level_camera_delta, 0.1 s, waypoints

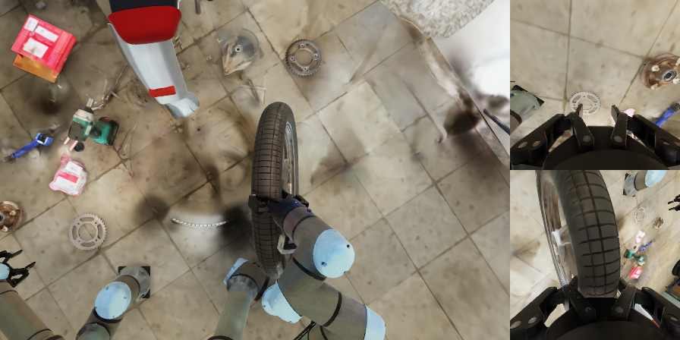R 52 826 -35, -35 87 34, -93 -37 0, 82. L -848 1195 -299, 28 91 29, -72 0 69, 64. Camera 1374, 2 100 3, 100 -2 0

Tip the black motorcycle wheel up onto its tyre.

R514497502499500499478 L500500499500500499501
